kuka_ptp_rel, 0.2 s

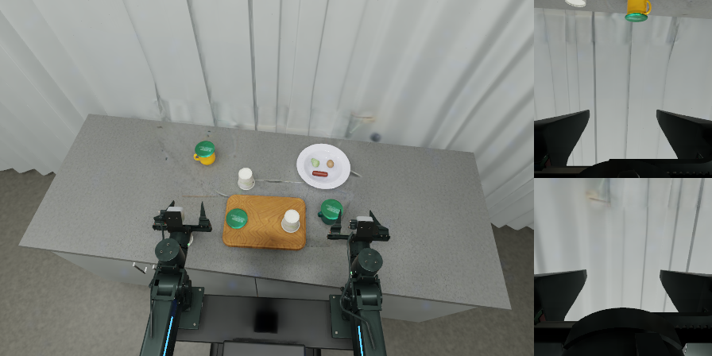R joints 0 2 0 0 1 -2, 247 -256 288, 100 -1 -10, 1 100 -3, 86. L joints -1 0 0 -2 0 -3, 247 252 296, 100 -1 -9, 1 100 -3, 86. Camera -150 -9 1169, 50 3 -87, 5 -100 0

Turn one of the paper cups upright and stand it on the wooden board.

R: PTP_REL {A1 -1.41, A2 3.47, A3 1.42, A4 -0.66, A5 -3.29, A6 -1.34}
